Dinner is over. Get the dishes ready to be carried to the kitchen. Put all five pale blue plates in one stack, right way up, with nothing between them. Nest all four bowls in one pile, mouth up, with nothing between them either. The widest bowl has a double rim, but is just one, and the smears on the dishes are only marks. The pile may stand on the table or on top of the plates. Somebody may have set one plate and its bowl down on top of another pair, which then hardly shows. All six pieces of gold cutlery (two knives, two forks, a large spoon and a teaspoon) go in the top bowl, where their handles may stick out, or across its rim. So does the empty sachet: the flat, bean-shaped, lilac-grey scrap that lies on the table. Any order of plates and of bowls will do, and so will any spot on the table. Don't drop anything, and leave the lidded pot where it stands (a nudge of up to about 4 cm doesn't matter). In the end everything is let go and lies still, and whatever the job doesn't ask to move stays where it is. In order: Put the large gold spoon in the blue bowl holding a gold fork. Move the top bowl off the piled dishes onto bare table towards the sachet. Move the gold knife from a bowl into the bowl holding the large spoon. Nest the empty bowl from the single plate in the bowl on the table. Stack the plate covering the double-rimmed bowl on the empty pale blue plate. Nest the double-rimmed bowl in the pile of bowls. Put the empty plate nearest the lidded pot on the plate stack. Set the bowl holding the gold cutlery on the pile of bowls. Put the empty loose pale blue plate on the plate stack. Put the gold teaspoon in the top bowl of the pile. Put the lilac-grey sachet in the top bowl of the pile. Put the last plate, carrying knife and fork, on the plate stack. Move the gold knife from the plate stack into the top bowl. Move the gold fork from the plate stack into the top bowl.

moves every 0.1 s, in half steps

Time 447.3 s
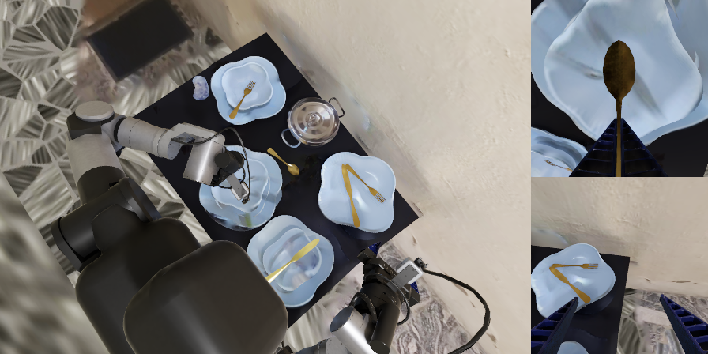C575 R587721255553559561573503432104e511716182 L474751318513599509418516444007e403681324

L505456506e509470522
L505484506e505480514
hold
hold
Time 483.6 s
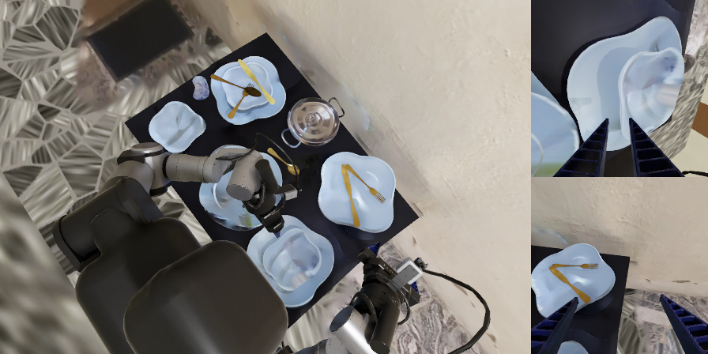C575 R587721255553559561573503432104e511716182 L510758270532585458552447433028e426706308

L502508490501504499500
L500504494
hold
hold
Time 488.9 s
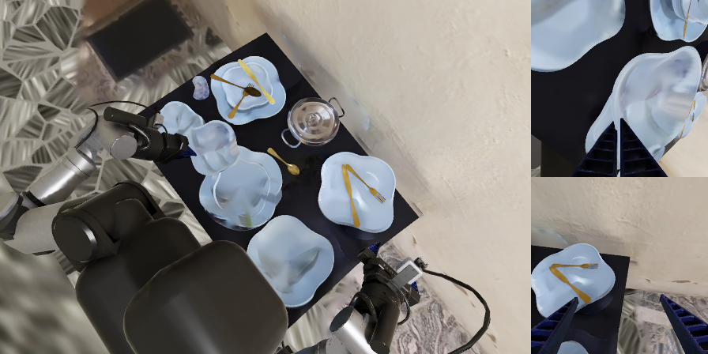C575 R587721255553559561573503432104e511716182 L444748333550585517578447532006e371679271

L440502542500476503496
L439502540500476503496
L441508539500476503496
L441516539499478501496
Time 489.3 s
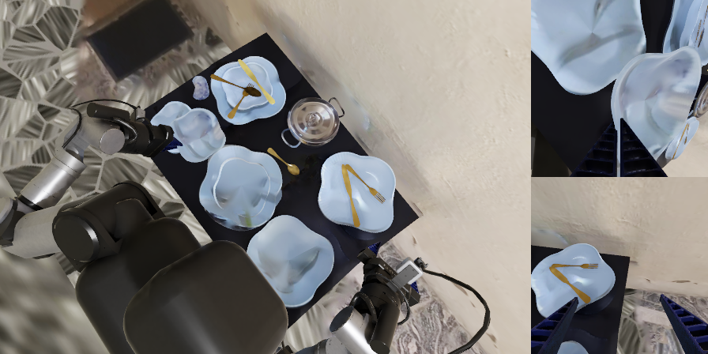C575 R587721255553559561573503432104e511716182 L432749341545586525573448544006e370679268

L442522537499478501496
L441524539501478501496e509516492
L465514521501488501496e507516493
L472514517500490500496
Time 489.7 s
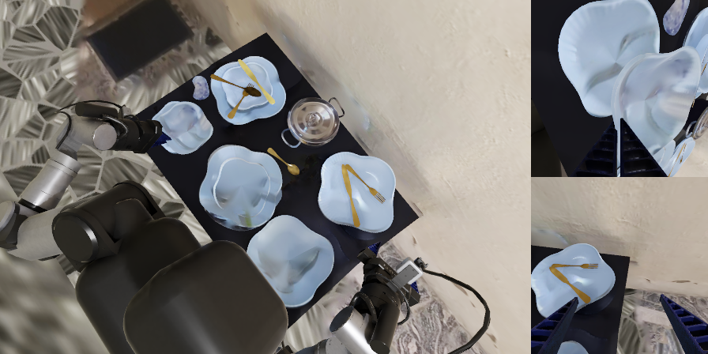C575 R587721255553559561573503432104e511716182 L423753347541586530568449553006e371681267

L470518520500488500496
L465520521500486500496
L481512512500492500496
L487512509500494500496
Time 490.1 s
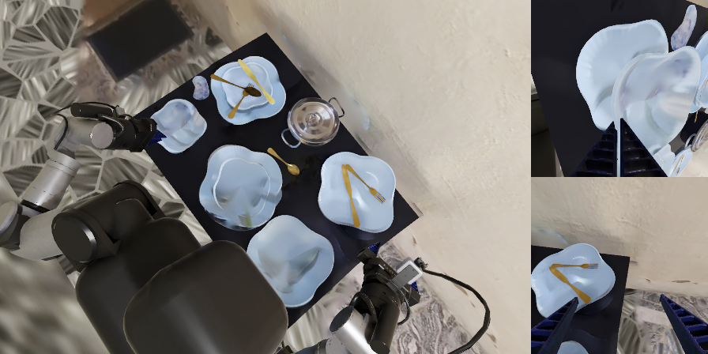C575 R587721255553559561573503432104e511716182 L418756350539586533564449557006e372682267

L487514509
L486514508500494500496
L490512507
L491512505500496500496
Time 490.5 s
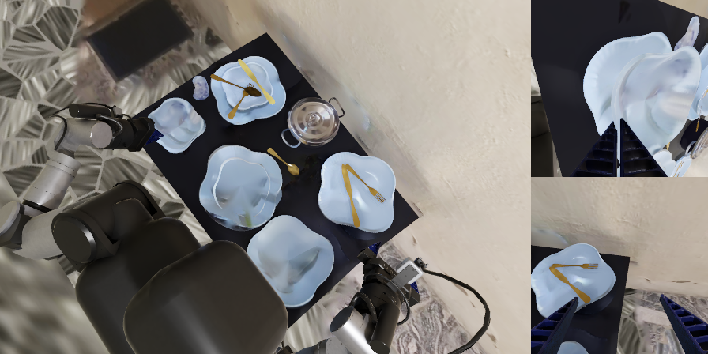C575 R587721255553559561573503432104e511716182 L415759352537586534563449559006e372683267

L491512505
L493512504500496500496
L493510504
L496506501
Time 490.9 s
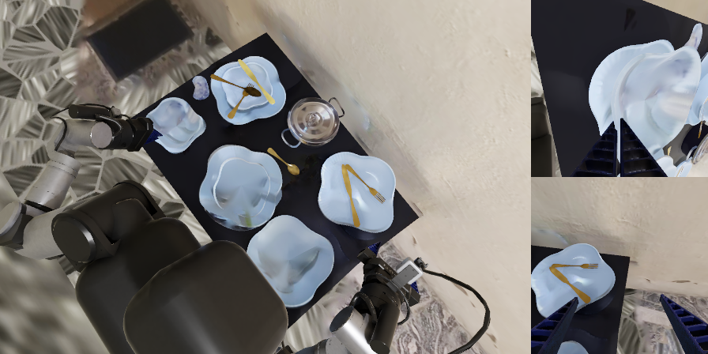C575 R587721255553559561573503432104e511716182 L413761352536586535562449560006e373684268

hold
hold
hold
L500508500497498500496
L499512501
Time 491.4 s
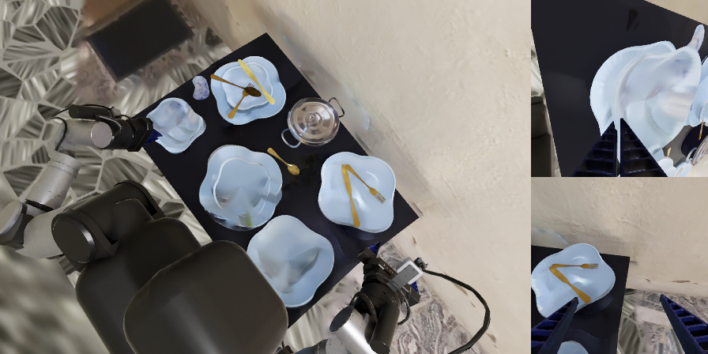C575 R587721255553559561573503432104e511716182 L413761353536586535561450561006e373684268

L499512501
L497512500499500501496
L497514500496500501496
L499510501
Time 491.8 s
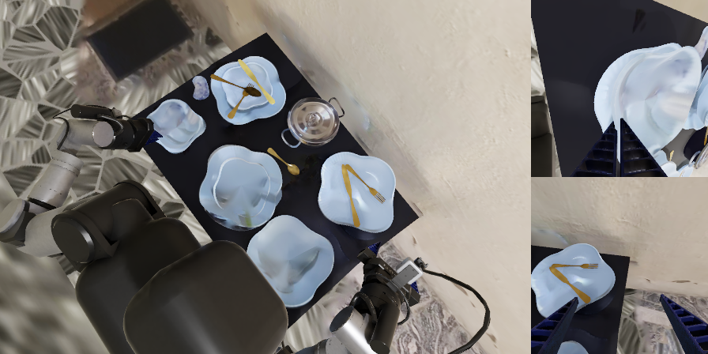C575 R587721255553559561573503432104e511716182 L412764353536587534561451562006e374685269

L500508500
L501510499
L501510499
L500508500
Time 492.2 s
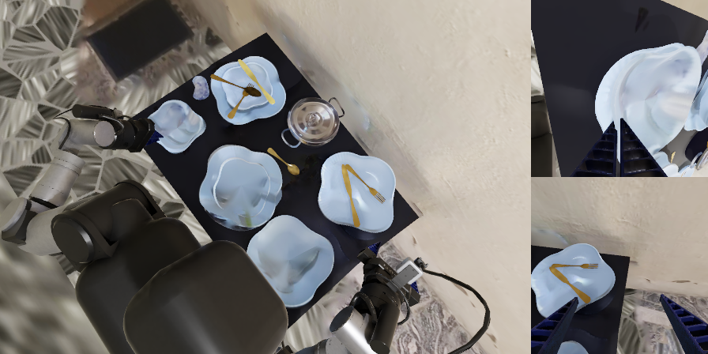C575 R587721255553559561573503432104e511716182 L412765353536587533561451562006e374685270

L499508499
L499510499
L500510497
L501510499
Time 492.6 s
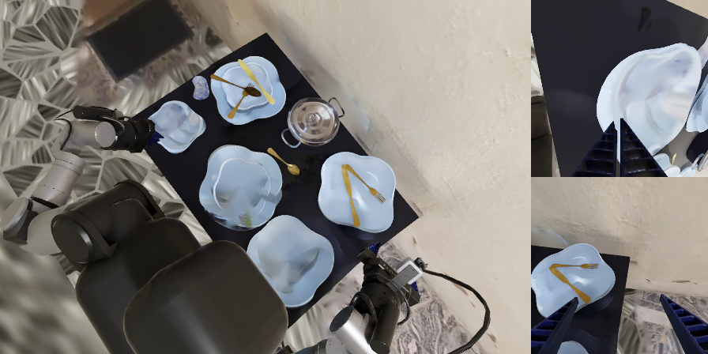C575 R587721255553559561573503432104e511716182 L412767353536587533561451562006e374686270

L499510499
L500500500
L500500500500500500496
hold
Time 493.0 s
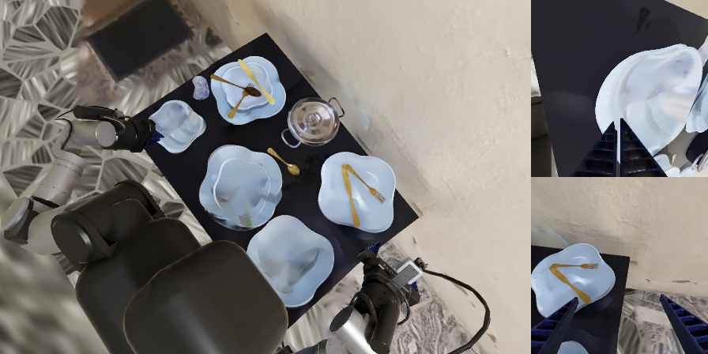C575 R587721255553559561573503432104e511716182 L413767353536587534561451562006e374686270

hold
L501500501500500500514
L503498503500500500505
L504496504500500500509
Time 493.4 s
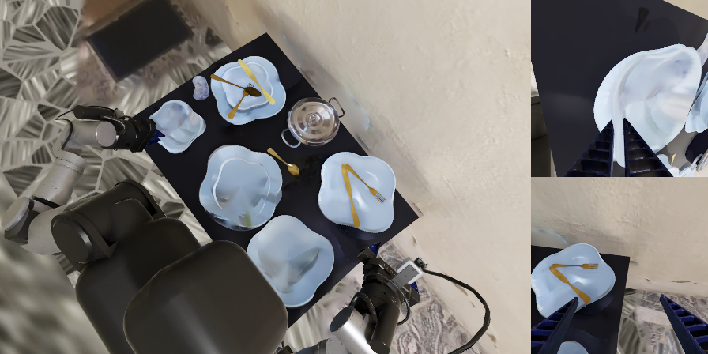C575 R587721255553559561573503432104e511716182 L413767354536587534561451562013e374686270

L504496504
L496488496
L486480488
L479478484
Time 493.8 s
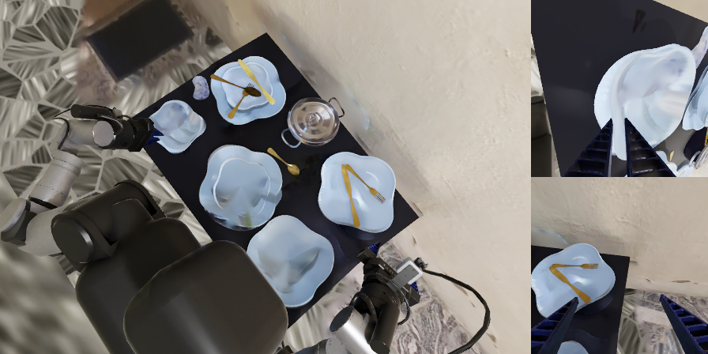C575 R587721255553559561573503432104e511716182 L412764353536587534561450562016e373685269

L481478482
L488460487
L495444494
L499462501
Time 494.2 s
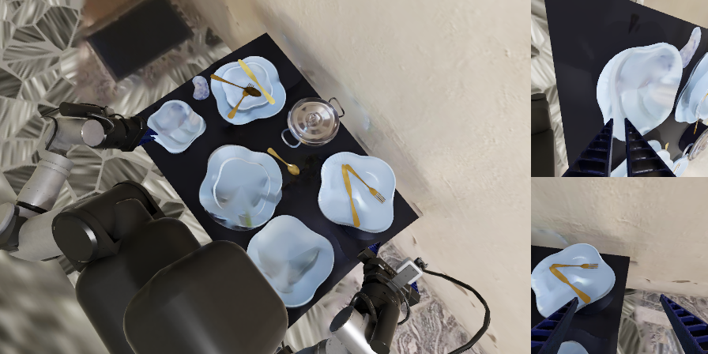C575 R587721255553559561573503432104e511716182 L410756351536587534561450562016e371681266

L499488501
hold
hold
L482496501508490509500
L463492504516480518500
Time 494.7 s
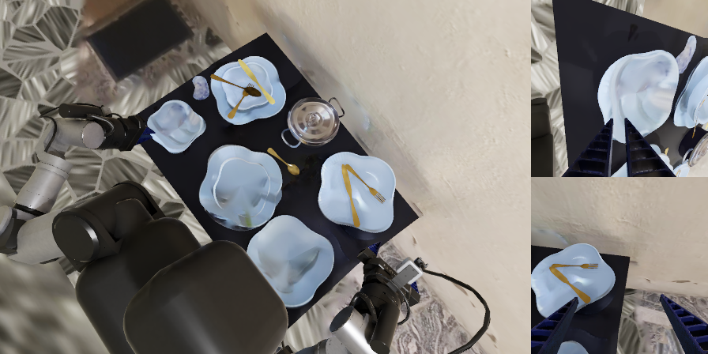C575 R587721255553559561573503432104e511716182 L407755352530587539560451563016e371680263

L462492500522480518500
L467492500525484518500
L477494496528488515500
L487492495531494512500
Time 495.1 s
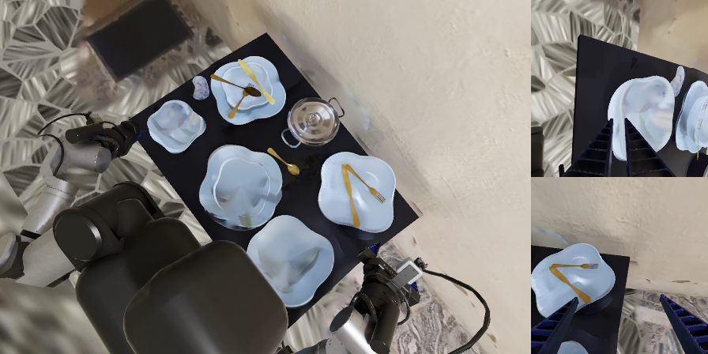C575 R587721255553559561573503432104e511716182 L400753352513580559560446560016e376682250

L503492489531502507514
L516492485532508503514
L532496476528514495507e499460455
L545496466524520491500e472434479
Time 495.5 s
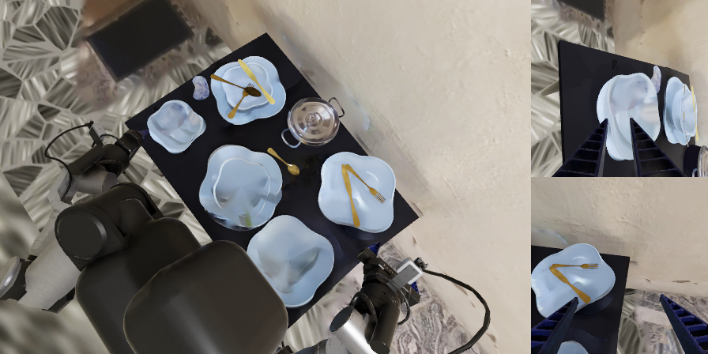C575 R587721255553559561573503432104e511716182 L405750350519564575563434540030e379679239

L547504454516524491500
L548508452510522490500
L547512451505522490500
L547514448502524487500e447426590
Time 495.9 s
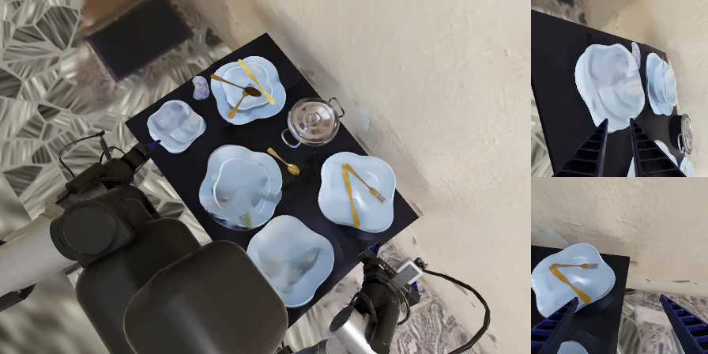C575 R587721255553559561573503432104e511716182 L416750341537554575562425523030e369664247

L543514446499524487500
L543516444498524489500
L543514446495522488500
L543514446495522488500
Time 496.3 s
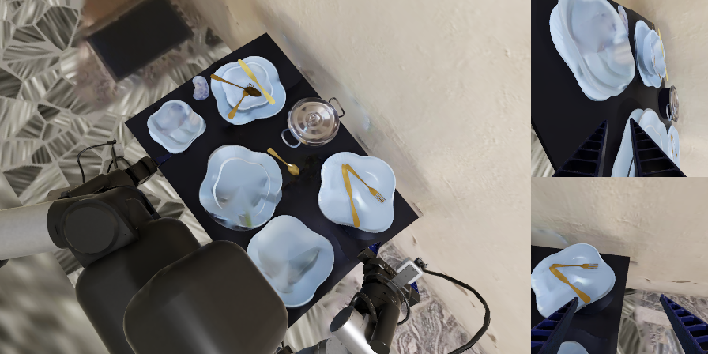C575 R587721255553559561573503432104e511716182 L425752331554551567558420514030e364657262

L540510446495522488500
L538512443492522488500
L538512443491522487500
L536512442491522487500
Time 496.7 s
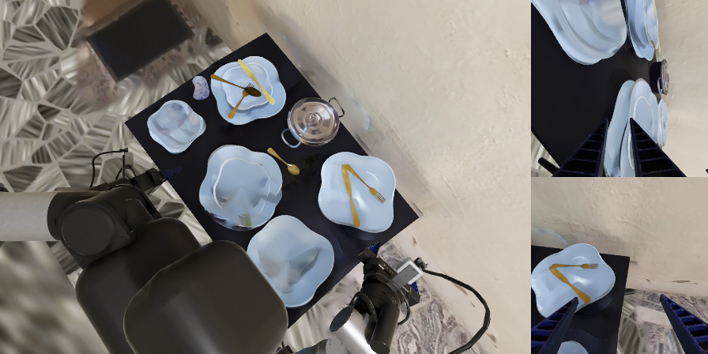C575 R587721255553559561573503432104e511716182 L434754319569548554552415510030e364657272

L533512442489520488500
L530512442489520488500
L517508465495512494500
L512508469495510494500
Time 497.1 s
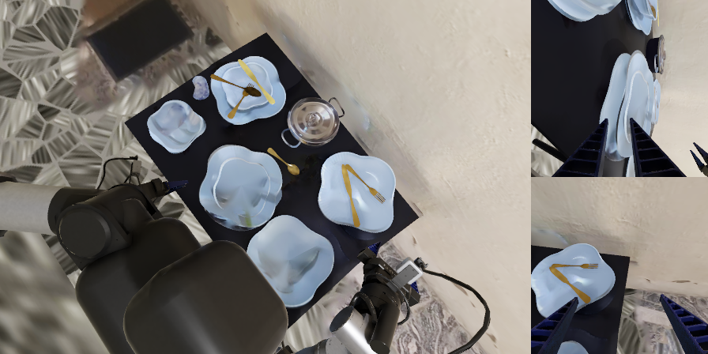C575 R587721255553559561573503432104e511716182 L439755310578546543547412509030e364659277

L517508462493514493500
L517510462492514494500
L508506479494506497500
L506506483497506497500
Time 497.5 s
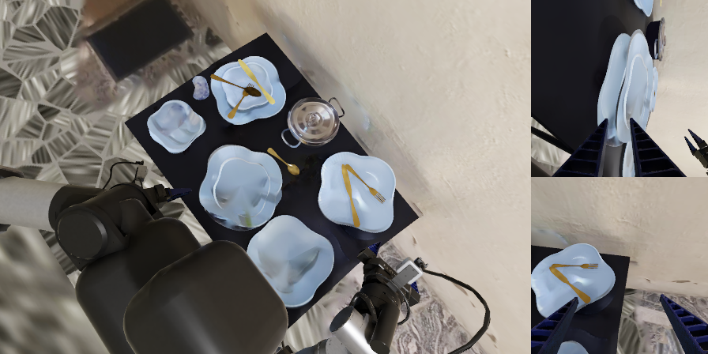C575 R587721255553559561573503432104e511716182 L441757304582545535544411510030e365661281

L508506479496506496500
L506506480494506497500
L505504482496506498500
L505504485497506497500
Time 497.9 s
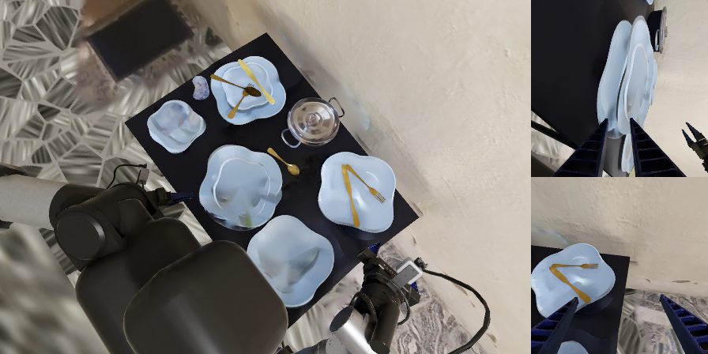C575 R587721255553559561573503432104e511716182 L443757300585544531542410511030e366662282

L506504486497504497500
L505506487497504497500
L505504487497504497500
L502502493
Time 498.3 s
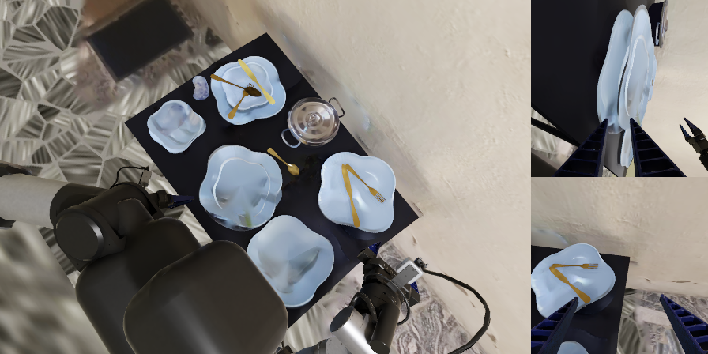C575 R587721255553559561573503432104e511716182 L444758298586543528541410512030e366664283

hold
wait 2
L517512503
L535520508
L542520510
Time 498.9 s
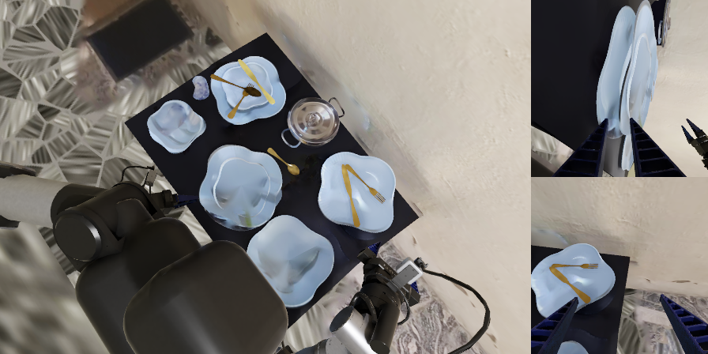C575 R587721255553559561573503432104e511716182 L448761299586543527541410512030e367667283

L538518508
L534514510
L529514508
L515508505
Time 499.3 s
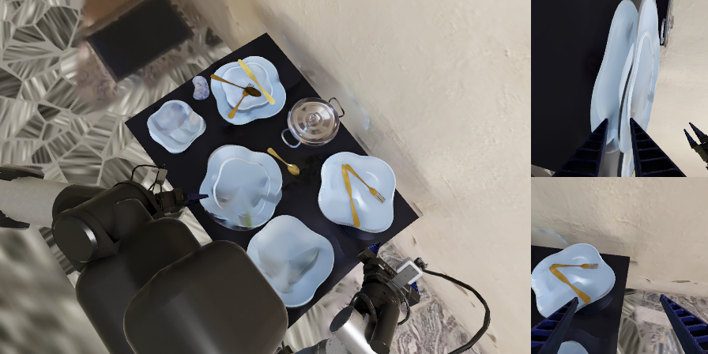C575 R587721255553559561573503432104e511716182 L454764301586543527541410512030e368672283

L504502502
L500502500501500501471
L500502500501500501471
L500500500500500500485
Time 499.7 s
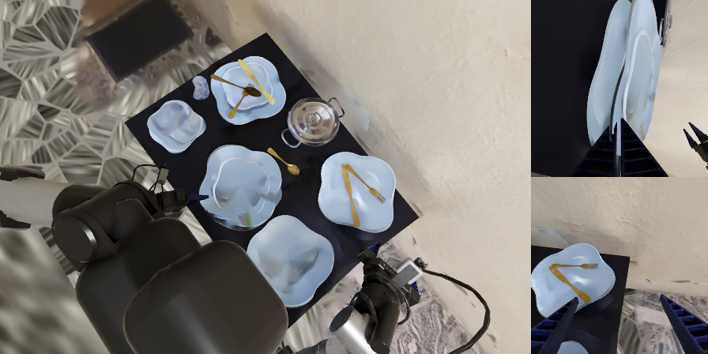C575 R587721255553559561573503432104e511716182 L455763301587542527540409511007e369672283

L497504500499500501494
L494506500500500503495
L494508500500500503495
L496492498
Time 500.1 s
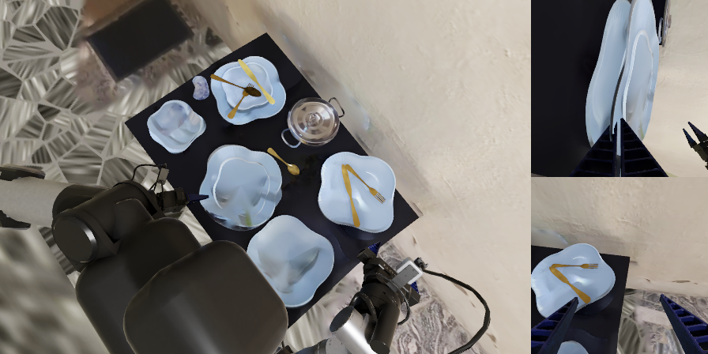C575 R587721255553559561573503432104e511716182 L455763301587542527540409511006e368671283

L496478498
L494454500
L501430501
L504452502
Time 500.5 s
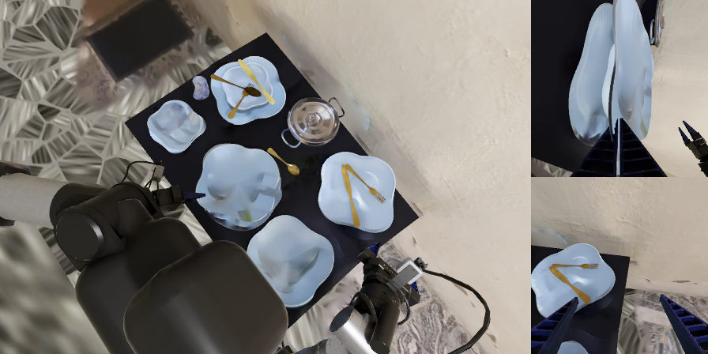C575 R587721255553559561573503432104e511716182 L454754301586543527542410511005e366663284

L503484500
hold
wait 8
L519488485500506500496
L537476469503514500496
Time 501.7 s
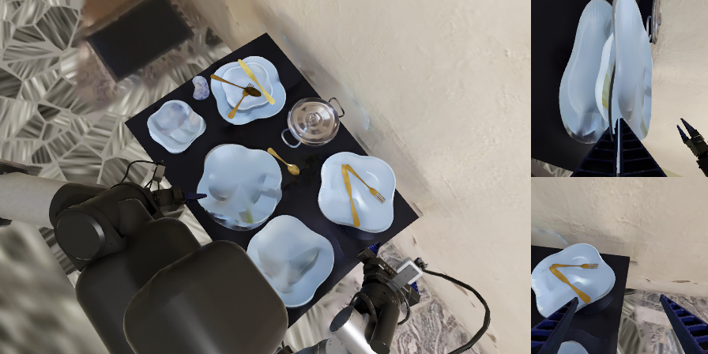C575 R587721255553559561573503432104e511716182 L457752299587543525542410509005e366662284

L550482459503520497496
L550496457501520499496
L550502454503522500496
L548502452504522499496
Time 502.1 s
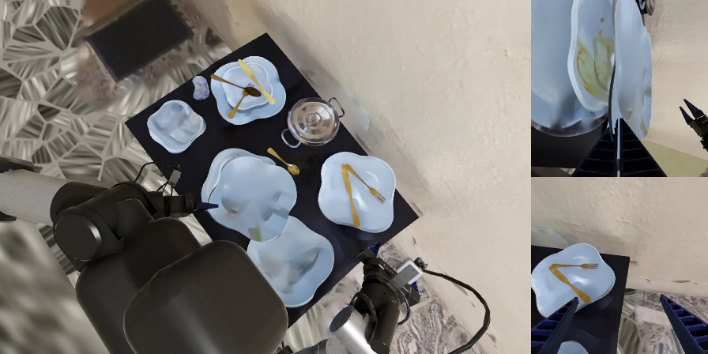C575 R587721255553559561573503432104e511716182 L466751290590542513543410501005e367665287

L548502452504522499496
L548502452501522499496
L547502451503522497496
L546504449504522499496
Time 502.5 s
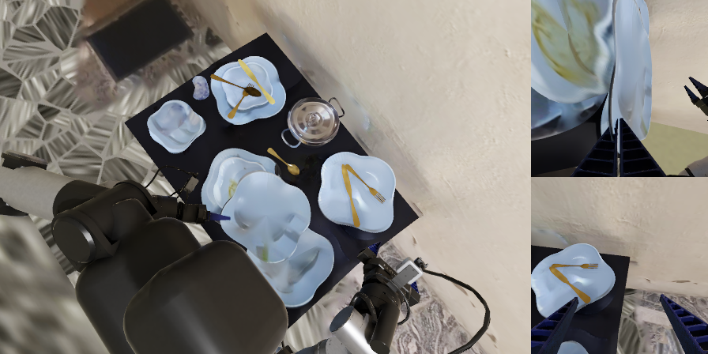C575 R587721255553559561573503432104e511716182 L475752280591542499542410491005e370671291

L546506449504522499496
L547504448503524497496
L544508448503524497496
L542510448504524499496
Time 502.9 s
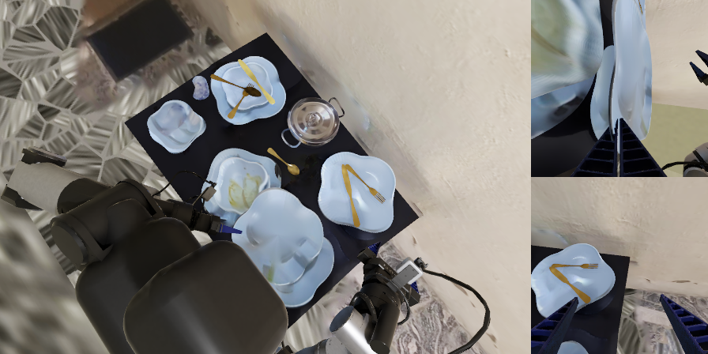C575 R587721255553559561573503432104e511716182 L484753270590541485538409482005e375678295

L524508470501514501496
L518512475500512500496
L521520470501514499496
L519522471503512500496
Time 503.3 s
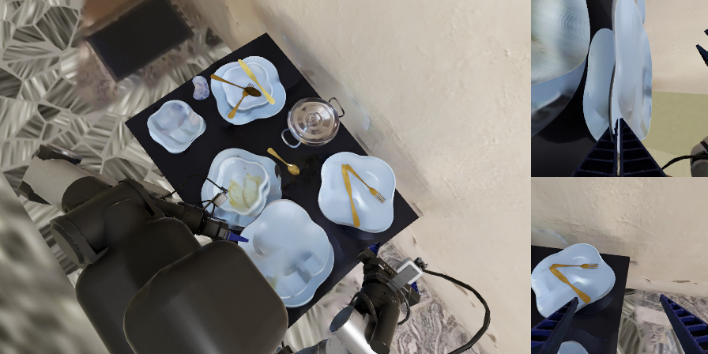C575 R587721255553559561573503432104e511716182 L489756265588541478536410477005e380683299

L511512482501506501496
L509512486500506500496
L509514486500508500496
L509514486500506500496
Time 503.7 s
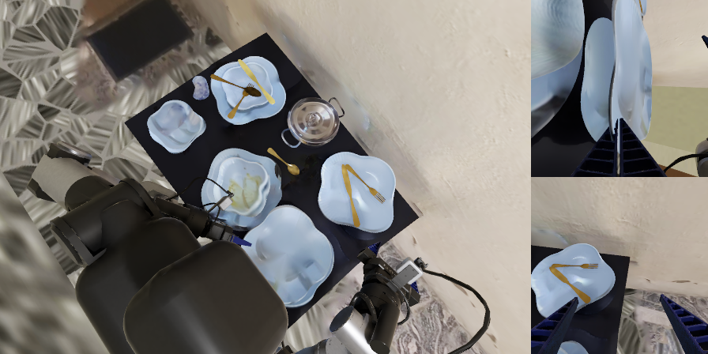C575 R587721255553559561573503432104e511716182 L491759262587541474535410475005e383686300

L508512488500504500496
L505512487501504501496
L506512489503506500496
L506512489
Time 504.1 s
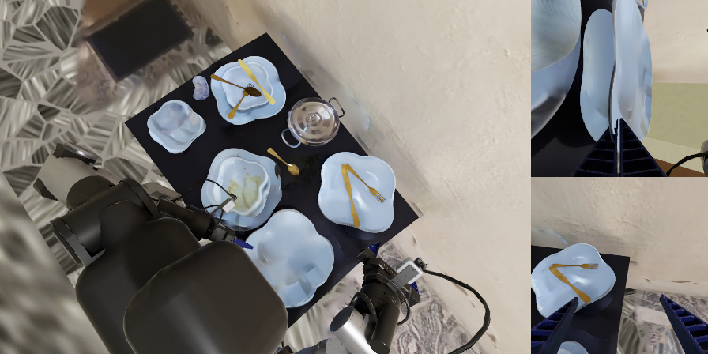C575 R587721255553559561573503432104e511716182 L492761260586542472534410473005e385688301

L505508490500504500496
L502504493
hold
hold
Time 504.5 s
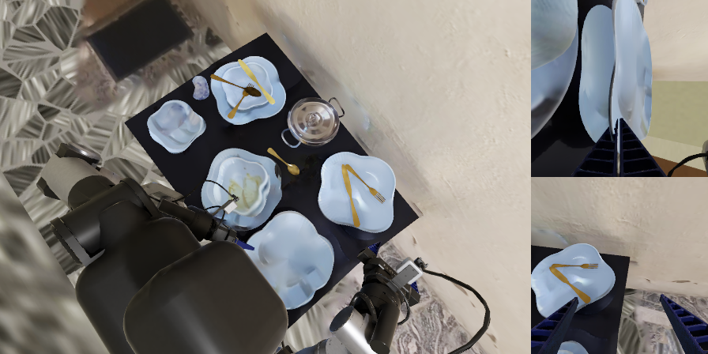C575 R587721255553559561573503432104e511716182 L493762259586542471534410472005e386689301

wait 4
L501512499
L501522499501500499496
L504526499
L504526499504500499496
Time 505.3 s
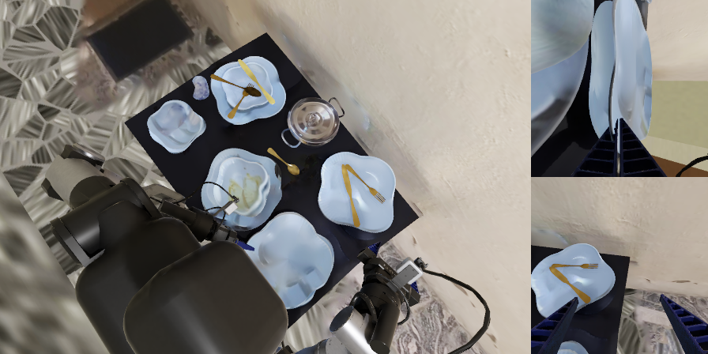C575 R587721255553559561573503432104e511716182 L493766259586542471534410471005e388691301

L507508496503500500514
L506490495500500500514
L506492497504500510510
L503502500508500520500
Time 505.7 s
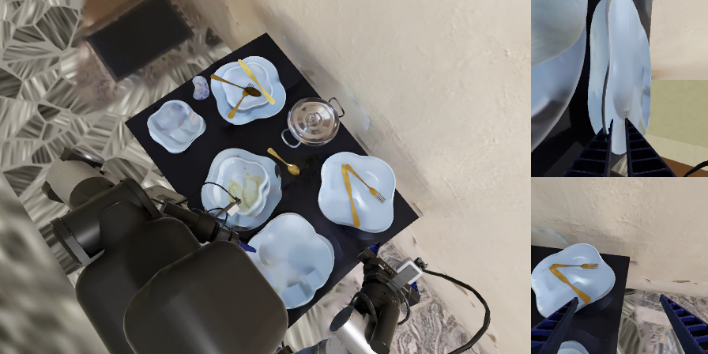C575 R587721255553559561573503432104e511716182 L494767258584547472538413468017e387692299

L504502499508500523500
L504504499506498524500
L484496506505498514500
L466488513
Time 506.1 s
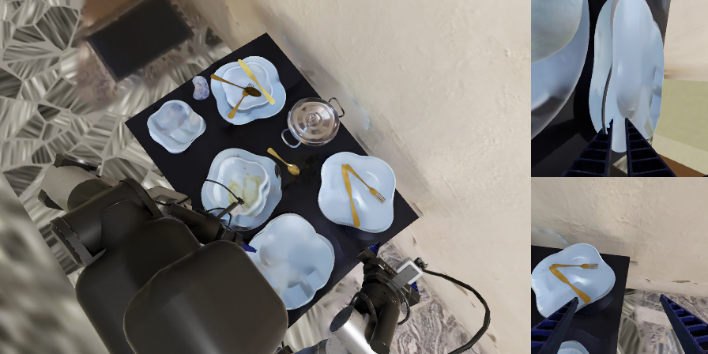C575 R587721255553559561573503432104e511716182 L492766259577558474549420465017e384690296

L454484515
L454480515
L455472522499496501500
L458464528497494503500
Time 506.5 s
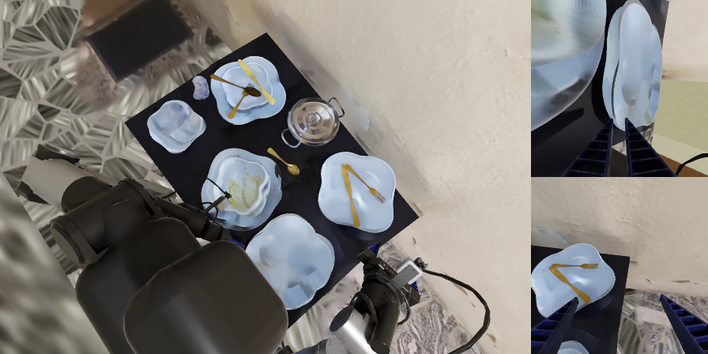C575 R587721255553559561573503432104e511716182 L483761263577558475549420466017e378680299

L462470541497486506500
L466480551497480508500
L464484555495478510511
L464484555495478510511
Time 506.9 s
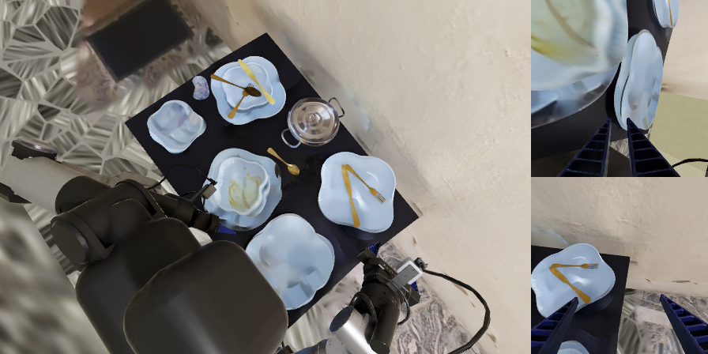C575 R587721255553559561573503432104e511716182 L476756273577562484558422476025e373670297

L464486555497478508506
L465486557497478508500
L462486557495478510500
L464486555495478510500
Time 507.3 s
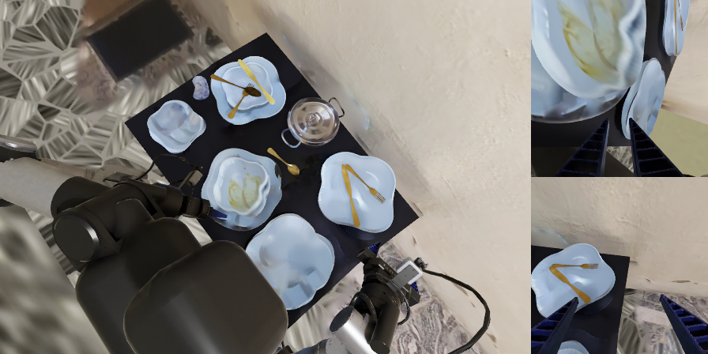C575 R587721255553559561573503432104e511716182 L469753285575566494565425489028e369660295

L462494557498478510500
L464500558498478510500
L477502535497486506500
L481510529497488506500
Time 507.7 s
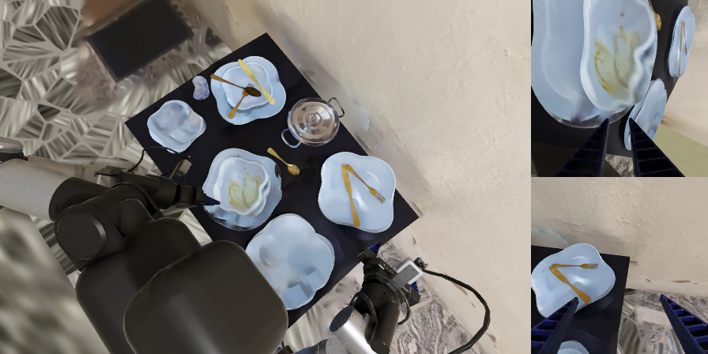C575 R587721255553559561573503432104e511716182 L464753294572569502569428499028e367655293

L475516534497486506500
L473518536498486507500
L484512521500492506500
L488510517500494503500
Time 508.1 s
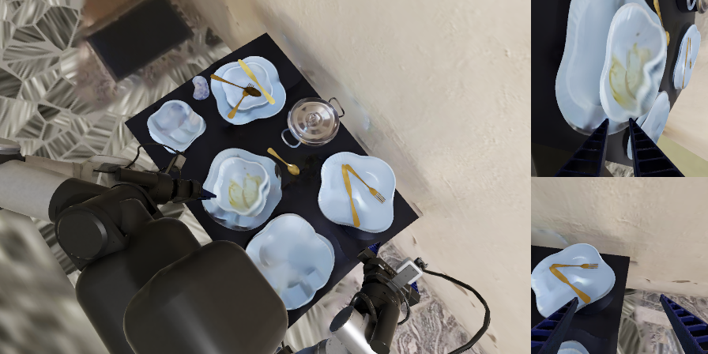C575 R587721255553559561573503432104e511716182 L460755299570572506571430505028e367655292

L487512518498494504500
L487512518498494504500
L490508515500494503500
L491508514500494503500
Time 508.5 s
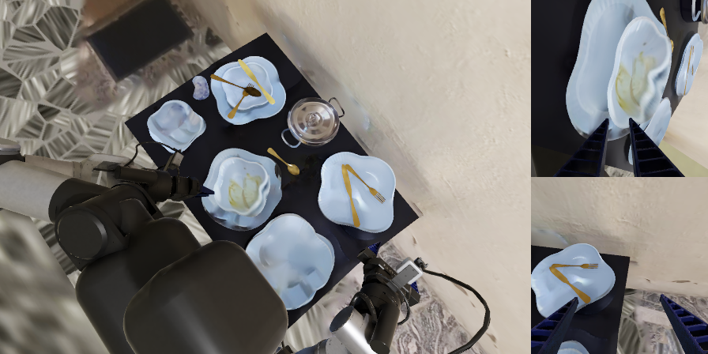C575 R587721255553559561573503432104e511716182 L458757302568573509572431508028e367655292

L490510512500494503500
L488510514500494503500
L491508514
L494504508
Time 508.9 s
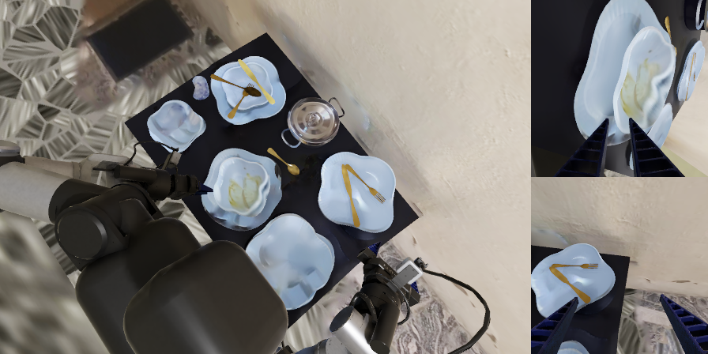C575 R587721255553559561573503432104e511716182 L457758304567573510573432511028e367656291

L497502503
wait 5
L513520505
L529538508
L537538507
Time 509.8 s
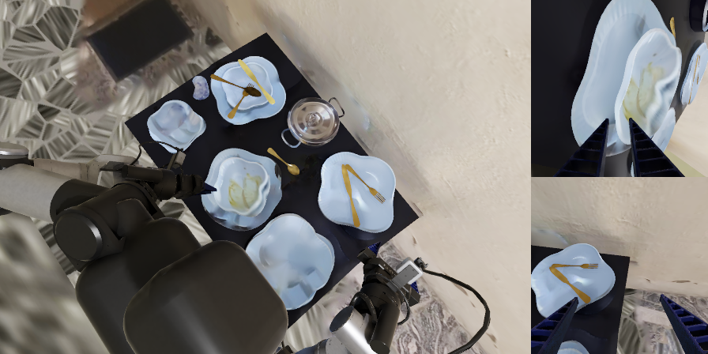C575 R587721255553559561573503432104e511716182 L460763305567574511573433511028e368662292

L532534505
L517520501500500500473
L504506499500500500473
L500502497499500501486
